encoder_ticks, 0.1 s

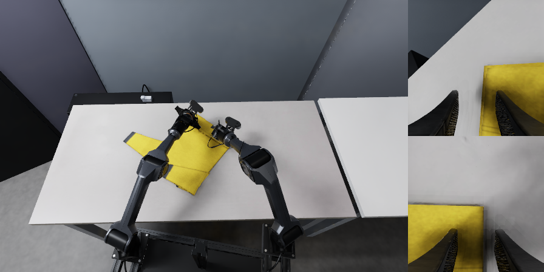R joints 36 134 -96 -34 54 85, 464 -156 24, 36 -34 -87, -61 -79 6, 36. L joints -34 158 -141 23 35 6, 631 58 28, 72 -8 -69, -51 -73 -46, 34. Camera -136 -2 1013, 54 -1 -84, -3 -100 -1
2452,3569,951,1655,2664,3012,36,1666,3850,449,2314,2451,2120,34

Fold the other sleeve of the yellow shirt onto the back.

2450,3556,954,1663,2663,2995,56,1661,3830,465,2294,2470,2135,56
